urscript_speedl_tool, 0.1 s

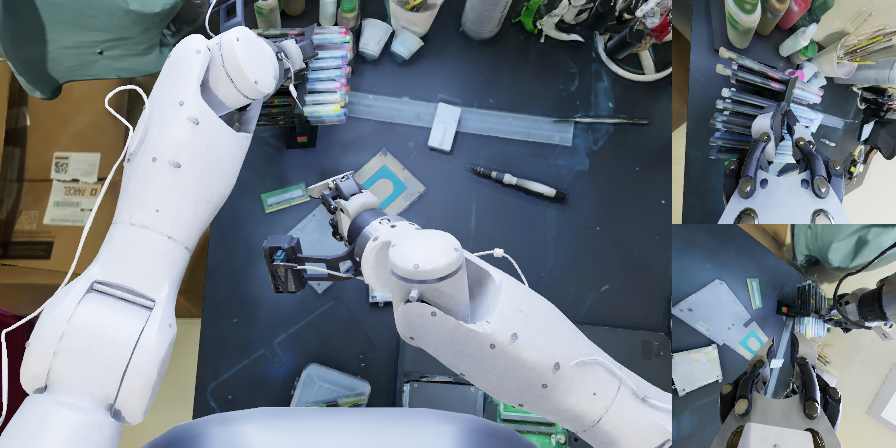R -10 857 293, -43 65 63, -18 -74 65, 21. L -46 879 500, 32 78 54, 86 -48 18, 0. Camera 1017, 0 96 28, 100 0 0

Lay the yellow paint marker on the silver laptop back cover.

speedl(in_tool([-0.055, 0.096, 0.087, -0.20, -0.16, -0.10]), a=5) # right
rq_move(209) # right
speedl(in_tool([0.000, 0.000, 0.000, 0.00, 0.00, 0.00]), a=5) # left
rq_move(255) # left
